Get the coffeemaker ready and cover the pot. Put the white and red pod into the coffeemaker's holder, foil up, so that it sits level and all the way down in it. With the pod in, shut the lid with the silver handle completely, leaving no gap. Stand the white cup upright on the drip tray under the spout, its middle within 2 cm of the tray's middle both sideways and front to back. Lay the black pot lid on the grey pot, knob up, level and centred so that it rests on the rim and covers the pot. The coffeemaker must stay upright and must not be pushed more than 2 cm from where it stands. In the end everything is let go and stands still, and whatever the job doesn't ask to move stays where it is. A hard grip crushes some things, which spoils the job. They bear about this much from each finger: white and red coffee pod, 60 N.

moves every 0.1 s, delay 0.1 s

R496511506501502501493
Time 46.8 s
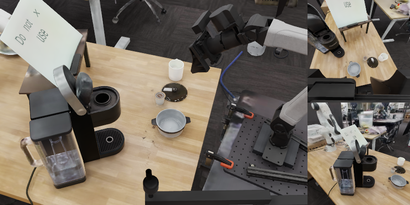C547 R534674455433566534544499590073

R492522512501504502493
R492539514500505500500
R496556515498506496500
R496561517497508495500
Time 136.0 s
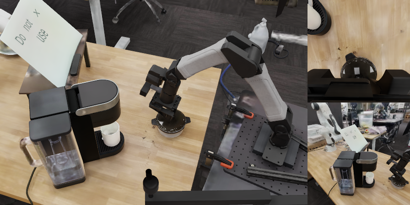C547 R515743453479598506536502593050

R500467501
R495450503502500505500
R495432503506500515500
R498417501510500524500
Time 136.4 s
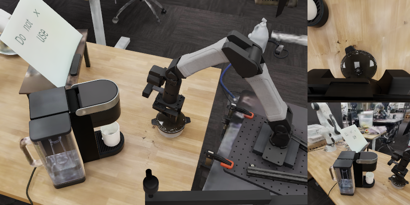C547 R519740451485599503536502593050

R500432500509500521500
R501459500505500512500
R501486500502500504500
R504497499
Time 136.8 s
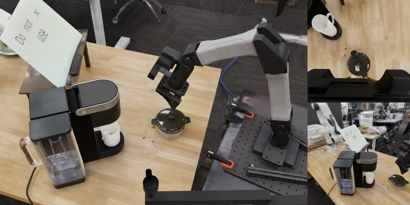C547 R518721451466594511535501594050

R502495499
R502494500
R502494500
R501493500
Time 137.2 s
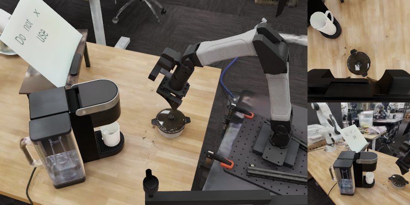C547 R519722451468594511535501594050

R499493501
R499493501
R499495501
R500497501
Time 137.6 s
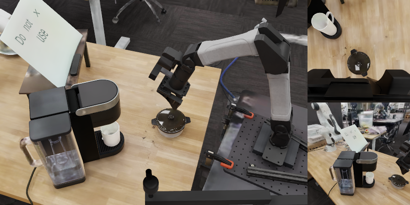C547 R519721451467594511535501594050

hold
hold
hold
hold
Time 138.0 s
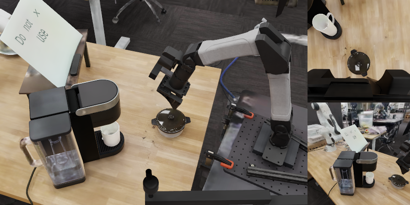C547 R519721451466593511535501594050

hold
hold
hold
hold
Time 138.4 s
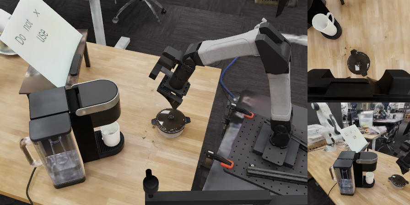C547 R519721451467594511535501594050

hold
hold
hold
hold
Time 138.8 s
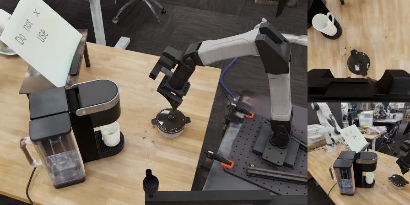C547 R519721451467594511535501594050

done
